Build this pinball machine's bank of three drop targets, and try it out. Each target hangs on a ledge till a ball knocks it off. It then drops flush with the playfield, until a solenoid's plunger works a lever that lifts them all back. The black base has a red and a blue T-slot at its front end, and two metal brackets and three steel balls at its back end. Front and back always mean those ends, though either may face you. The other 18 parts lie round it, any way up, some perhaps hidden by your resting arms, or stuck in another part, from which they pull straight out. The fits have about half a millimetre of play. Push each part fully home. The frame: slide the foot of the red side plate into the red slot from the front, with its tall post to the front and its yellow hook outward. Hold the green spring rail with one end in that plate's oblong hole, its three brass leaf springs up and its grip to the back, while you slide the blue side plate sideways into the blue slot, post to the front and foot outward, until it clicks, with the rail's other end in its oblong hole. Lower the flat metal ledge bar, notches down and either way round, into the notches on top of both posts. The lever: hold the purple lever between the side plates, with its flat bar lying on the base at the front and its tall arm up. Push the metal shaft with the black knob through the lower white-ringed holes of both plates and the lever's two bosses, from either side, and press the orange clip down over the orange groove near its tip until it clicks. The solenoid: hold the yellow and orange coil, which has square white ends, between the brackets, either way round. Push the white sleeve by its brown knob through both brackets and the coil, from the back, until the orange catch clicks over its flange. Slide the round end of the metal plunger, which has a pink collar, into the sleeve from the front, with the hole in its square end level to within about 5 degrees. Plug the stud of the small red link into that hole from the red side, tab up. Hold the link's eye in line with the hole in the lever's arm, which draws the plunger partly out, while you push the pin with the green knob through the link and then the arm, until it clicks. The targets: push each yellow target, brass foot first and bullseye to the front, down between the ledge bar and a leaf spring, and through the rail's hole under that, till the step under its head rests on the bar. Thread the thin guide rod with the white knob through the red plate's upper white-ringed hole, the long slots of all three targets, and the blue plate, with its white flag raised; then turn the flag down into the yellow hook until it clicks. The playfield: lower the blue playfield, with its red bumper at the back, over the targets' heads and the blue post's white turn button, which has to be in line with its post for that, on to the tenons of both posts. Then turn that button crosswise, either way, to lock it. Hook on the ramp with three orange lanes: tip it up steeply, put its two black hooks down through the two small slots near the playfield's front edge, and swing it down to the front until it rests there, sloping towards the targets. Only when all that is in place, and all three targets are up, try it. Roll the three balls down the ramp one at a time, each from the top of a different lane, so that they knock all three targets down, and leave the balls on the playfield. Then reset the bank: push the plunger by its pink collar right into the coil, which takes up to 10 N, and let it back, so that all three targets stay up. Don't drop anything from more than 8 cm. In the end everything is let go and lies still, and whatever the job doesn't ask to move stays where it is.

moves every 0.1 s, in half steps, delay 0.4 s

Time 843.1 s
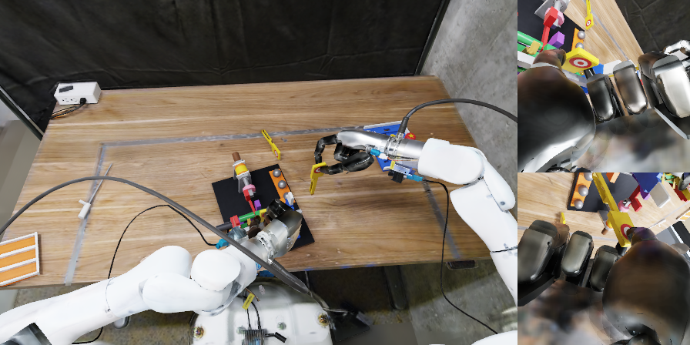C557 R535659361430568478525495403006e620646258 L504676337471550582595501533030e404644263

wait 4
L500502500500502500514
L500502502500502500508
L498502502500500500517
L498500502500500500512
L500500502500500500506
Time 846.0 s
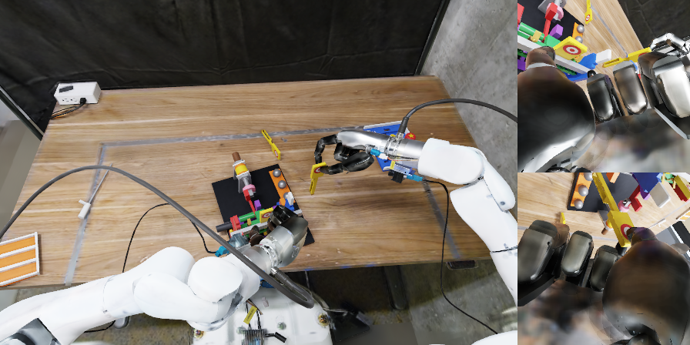C557 R535659361430568478525495403006e620646258 L506664329472553580595501532047e405643269

L467488577494494495500
L465498575492494497500e491480511
L473504576492494497500
L483510575492494495500
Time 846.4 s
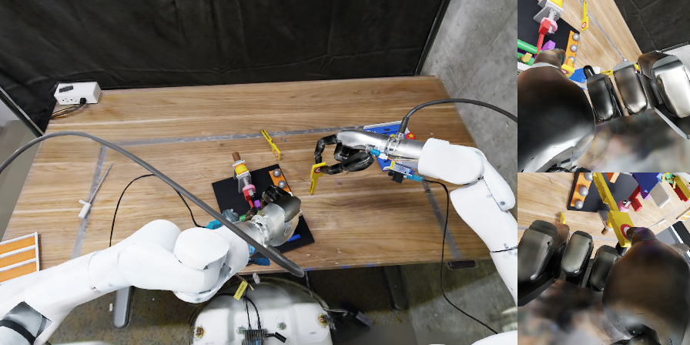C557 R535659361430568478525495403006e620646258 L501660340473557577594500533030e403637273

L487514571492496495500
L496520570492496497500
L504524571492496497500
L512528563490498495500
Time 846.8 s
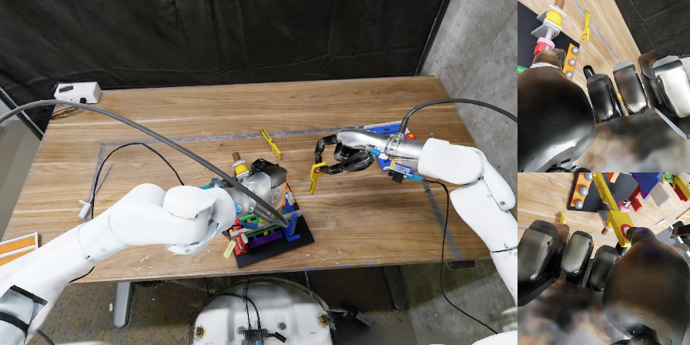C557 R535659361430568478525495403006e620646258 L497661353472562573593500536030e402634277

L517532560490496497500
L523534560492496497500
L529534555492498497500
L529538553492498497500
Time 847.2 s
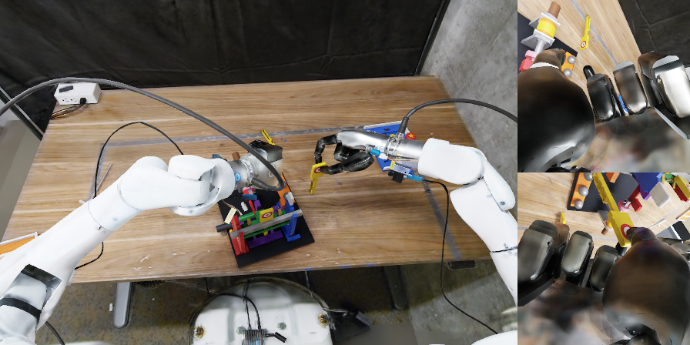C557 R535659361430568478525495403006e620646258 L497665366472567569593499538030e407634283

L533538553492498497500
L534540549492498497500
R498482498 L536540547492498497500
R494464495 L538544546492498497500
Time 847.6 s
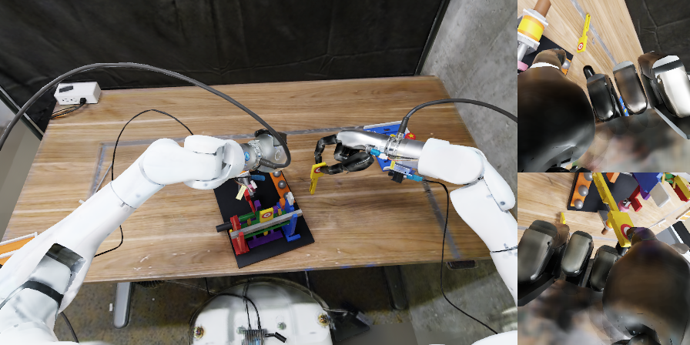C557 R535659361430568478525495403006e620646258 L501672378472570565592499540030e414634290

R494456495 L536542544492498497500
R492444495 L536546542494498497500
R489434493 L534550543494498497500
R487428493 L535552537494500497500
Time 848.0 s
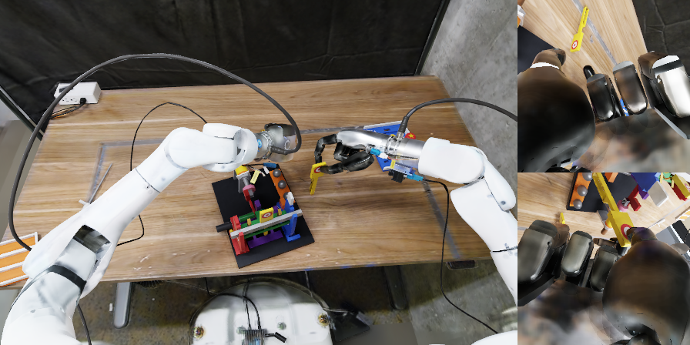C557 R535656360430567478525494403006e620645259 L508679388472574561591500541030e424634296

R479432488 L525556530494498499500
R471432483 L520560524
R468432479 L520564522
R458444474504496498497 L510556521498500500500
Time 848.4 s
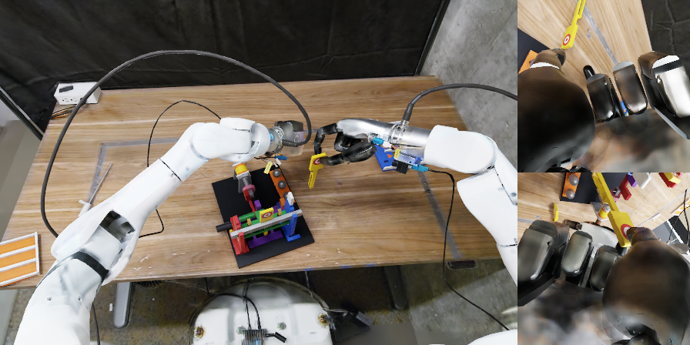C557 R533644359429567478524494403006e621643262 L515689397474577558591499542030e433633301

R449456469 L500548520
R445466465 L492542523
R451504467 L497526512
R457538470 L500510502
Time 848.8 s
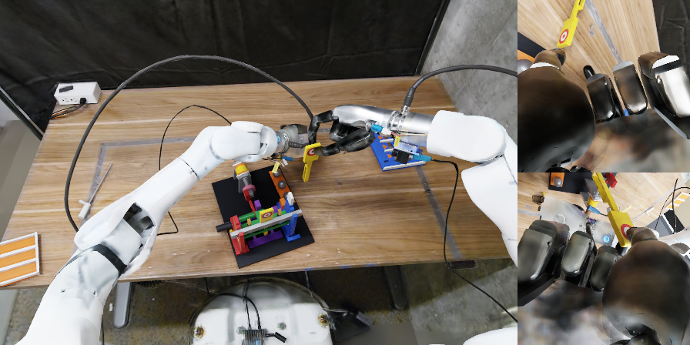C557 R526632355430568478525495403006e622641267 L519700402474578557590499543030e440632304

R462556472
R474552476
R488546481
R494540483e507500472
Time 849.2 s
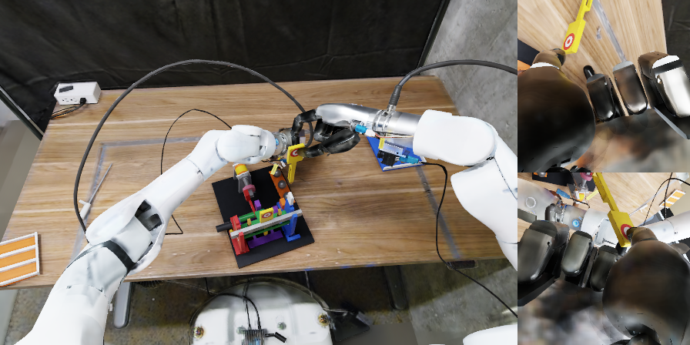C557 R516632349430568479525496403006e621641268 L518705405473578556590500543030e444631304

R495534486e506498476
R497524490
R499518490
R501514490
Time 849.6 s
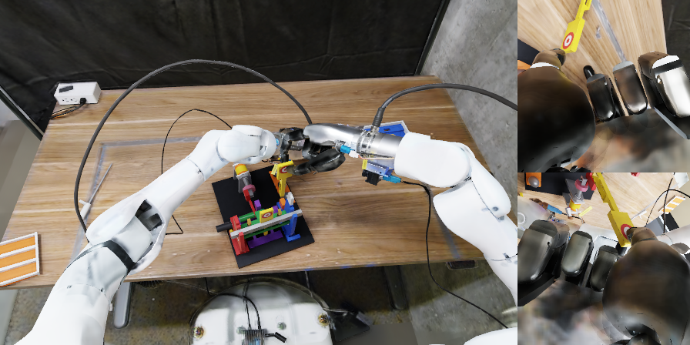C557 R513640346430568479526496403006e621643263 L518705405473578556590500543030e444631305

R503514488
R503512488
R503512488
R503512490
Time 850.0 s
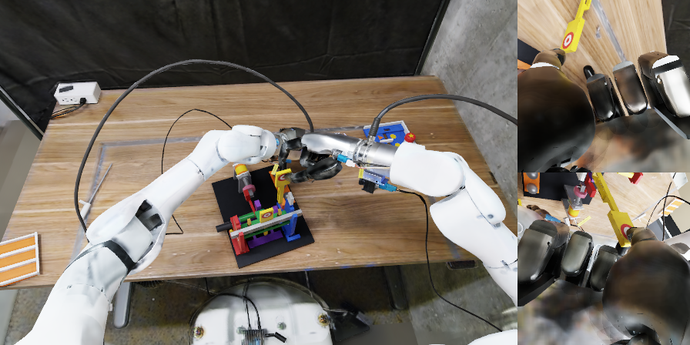C557 R513643344430568478526495404006e622643260 L518705405473578557590500543030e444631305

R503508494
hold
hold
hold
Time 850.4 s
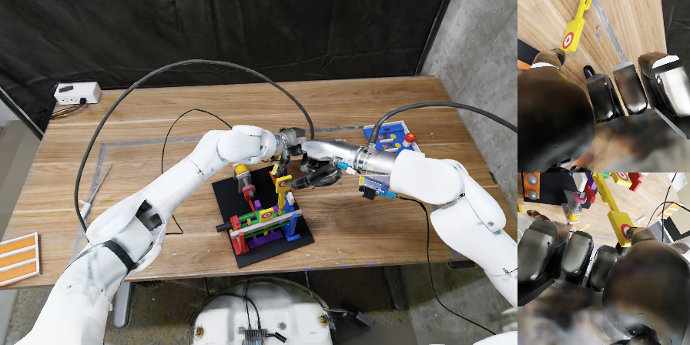C557 R513645342430568478526495404006e622643258 L518705405473578557590500543030e444631305

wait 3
R500504500502496502497
R500510500502492504497
R502518502
R500520500
R498520498
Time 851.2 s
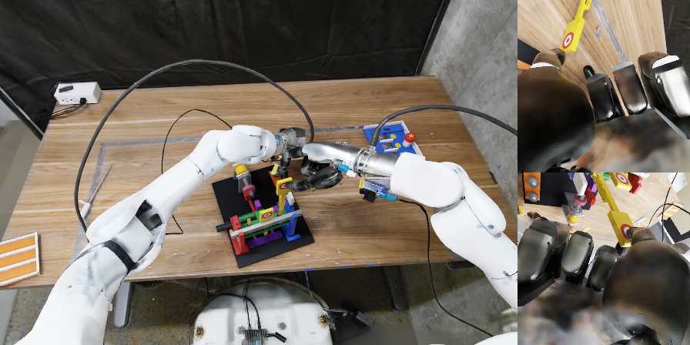C557 R513646342430568477527496404006e622644256 L518705405473578557590500543030e444631305

R500514498
R500514498
R500516496
R500520496
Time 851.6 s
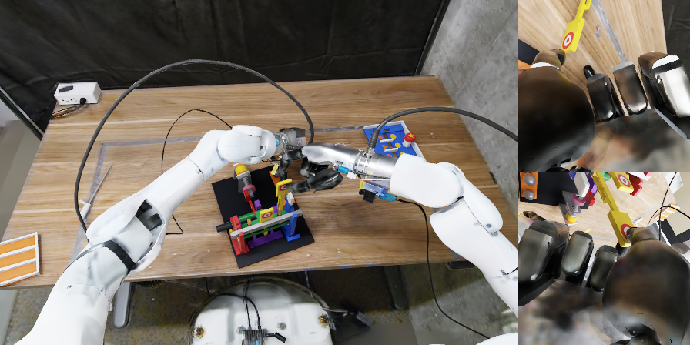C557 R513649342430567476529497404006e622644255 L518705405473578557590500543030e444631305

R500522496
R500500500500500500497
hold
hold
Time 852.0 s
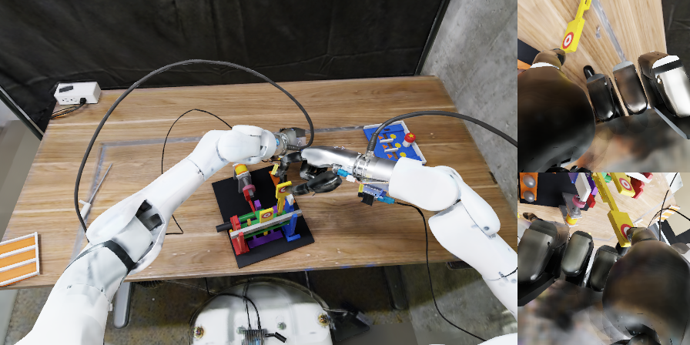C557 R513650341429567477530498405006e621644254 L518705405473578557590500543030e444631305

hold
hold
R500506500502500502497
R502512498
